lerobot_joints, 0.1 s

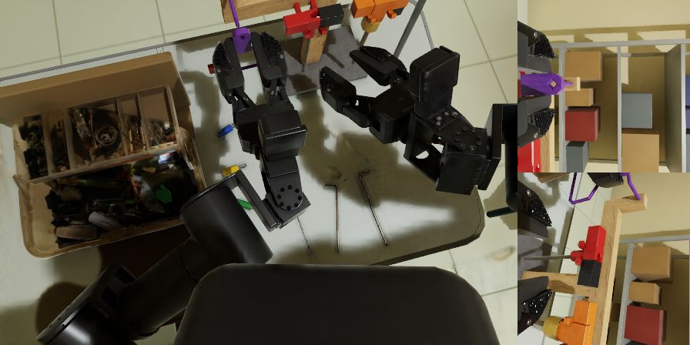R joints -81 -85 112 -145 -76 -3 -43, 437 -178 206, 87 30 -40, 32 -95 0, 46. L joints -20 16 -59 -126 23 28 70, 471 -25 266, 100 2 0, 2 -100 -1, 26. Camera 156 24 780, 23 -5 -97, -23 -97 0
{"right_j1.pos": -81.2, "right_j2.pos": -85.2, "right_j3.pos": 112.1, "right_j4.pos": -144.6, "right_j5.pos": -75.5, "right_j6.pos": -2.9, "right_j7.pos": -43.3, "right_grip.pos": 56, "left_j1.pos": -20.1, "left_j2.pos": 16.2, "left_j3.pos": -59.4, "left_j4.pos": -126.1, "left_j5.pos": 22.8, "left_j6.pos": 27.8, "left_j7.pos": 69.9, "left_grip.pos": 31}

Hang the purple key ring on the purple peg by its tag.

{"right_j1.pos": -81.2, "right_j2.pos": -85.2, "right_j3.pos": 112.1, "right_j4.pos": -144.6, "right_j5.pos": -75.5, "right_j6.pos": -2.9, "right_j7.pos": -43.3, "right_grip.pos": 56, "left_j1.pos": -20.4, "left_j2.pos": 16.2, "left_j3.pos": -59.6, "left_j4.pos": -125.5, "left_j5.pos": 22.4, "left_j6.pos": 27.7, "left_j7.pos": 69.8, "left_grip.pos": 0}
